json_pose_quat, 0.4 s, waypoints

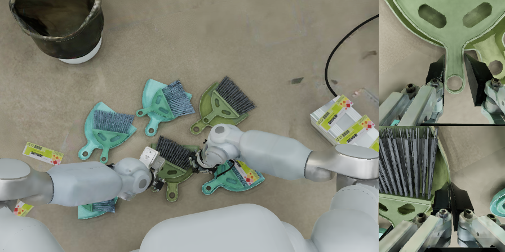R 301 -40 26, -8 28 -96, -71 -69 -14, 2. L 292 83 41, 7 -19 -98, -67 -73 9, 21. Camera 88 22 1473, 25 -5 -97, -20 -98 0
{"right": {"position": [0.301, -0.040, 0.026], "rotation": [0.113, -0.914, 0.380, 0.092], "gripper": 0.002}, "left": {"position": [0.292, 0.083, 0.041], "rotation": [0.076, 0.929, -0.357, 0.068], "gripper": 0.021}}

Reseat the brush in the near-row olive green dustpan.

{"right": {"position": [0.302, -0.039, 0.026], "rotation": [0.114, -0.913, 0.380, 0.091], "gripper": 0.000}, "left": {"position": [0.265, 0.062, 0.091], "rotation": [-0.004, 0.979, -0.151, 0.139], "gripper": 0.000}}
